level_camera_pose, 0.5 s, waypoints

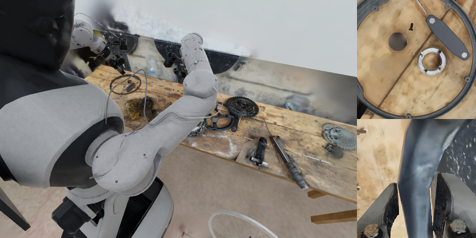R 37 558 754, -9 92 38, 43 -31 85, 28. L -335 529 794, 48 87 14, 28 0 -96, 89. Camera 658, -1 79 61, 100 1 0
R509640438491592538543469585028 L416632449548587514528500404089

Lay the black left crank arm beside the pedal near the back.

R509660438490592537544470585000 L416632449548587514528500404090
